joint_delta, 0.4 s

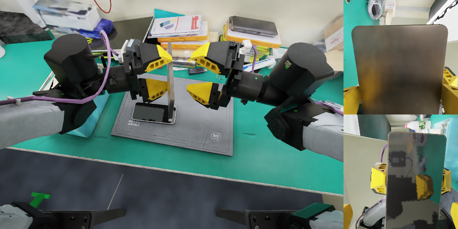R joints 21 83 39 43 -52 90, 307 -51 260, 29 96 -1, -2 -1 -100, 93. L joints -25 93 47 41 51 -90, 326 10 241, 23 -97 -6, 8 -4 100, 76. Camera 61 -2 566, 44 0 -90, 0 -100 0

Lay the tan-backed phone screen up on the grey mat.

R502501500507490498500 L501499497544510495484
